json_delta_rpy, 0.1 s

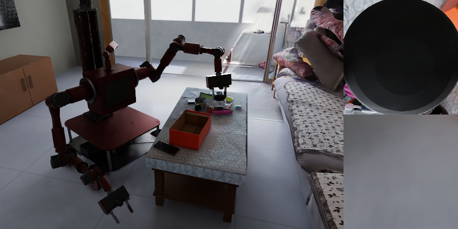R 635 -418 -274, 74 0 -67, -1 -100 -1, 92. L 697 392 207, 19 -6 -98, -59 -81 -6, 74. Base. Head 40 42. Camera 1492 -990 877, -59 67 -46, 75 66 0

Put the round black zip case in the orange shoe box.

{"right": {"position": {"x": -2.0, "y": -4.2, "z": -2.2}, "rotation": {"roll": -0.2, "pitch": 0.2, "yaw": -0.3}}, "left": {"position": {"x": 7.3, "y": -43.3, "z": -1.9}, "rotation": {"roll": -0.6, "pitch": -0.8, "yaw": -0.3}, "grip": 0.69}, "base": {"forward": 0.1, "left": 0.4, "turn_left": 0.2}}
